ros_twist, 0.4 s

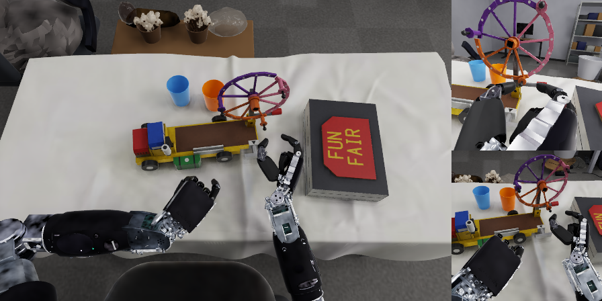R 436 -146 125, 97 24 2, 24 -97 7, 31, tips 28 13 145, 16 67 142, 2 26 75, -14 30 76, -32 34 79. L 313 31 109, 64 -14 -75, 43 -75 50, 69, tips -16 2 143, -7 93 137, 6 33 70, 22 35 69, 39 39 69. Camera 112 -23 772, 42 0 -91, -1 -100 0

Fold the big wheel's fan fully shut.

right_twist: {linear: {x: 0.037, y: 0.023, z: -0.020}, angular: {x: 0.19, y: 0.04, z: -0.11}}
right_gripper: {position: 0.029}
right_thumb: {thumb_x: 0.000, thumb_y: 0.000, thumb_z: 0.000}
right_index: {index_x: 0.000, index_y: 0.000, index_z: 0.000}
right_middle: {middle_x: 0.000, middle_y: 0.000, middle_z: 0.000}
right_ring: {ring_x: 0.000, ring_y: 0.000, ring_z: 0.000}
right_little: {little_x: 0.000, little_y: 0.000, little_z: 0.000}
left_twist: {linear: {x: -0.017, y: -0.004, z: 0.006}, angular: {x: -0.22, y: -0.06, z: 0.01}}
left_gripper: {position: 0.066}
left_thumb: {thumb_x: 0.000, thumb_y: 0.000, thumb_z: 0.000}
left_index: {index_x: 0.000, index_y: 0.000, index_z: 0.000}
left_middle: {middle_x: 0.000, middle_y: 0.000, middle_z: 0.000}
left_ring: {ring_x: 0.000, ring_y: 0.000, ring_z: 0.000}
left_little: {little_x: 0.000, little_y: 0.000, little_z: 0.000}
